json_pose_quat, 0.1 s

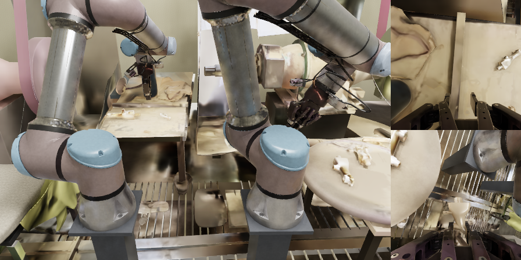R 255 -337 121, 1 49 -87, -31 83 47, 23. L 712 218 62, -1 -2 -100, -100 -7 1, 41. Camera -564 -15 565, 88 0 -48, 0 -100 -1
{"right": {"position": [0.255, -0.337, 0.121], "rotation": [0.044, -0.153, 0.955, 0.252], "gripper": 0.023}, "left": {"position": [0.712, 0.218, 0.062], "rotation": [0.011, 0.731, -0.682, 0.006], "gripper": 0.041}}

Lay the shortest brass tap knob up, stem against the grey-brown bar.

{"right": {"position": [0.291, -0.224, 0.134], "rotation": [0.120, -0.372, 0.880, 0.272], "gripper": 0.000}, "left": {"position": [0.646, 0.229, 0.112], "rotation": [0.068, 0.846, -0.527, 0.034], "gripper": 0.053}}
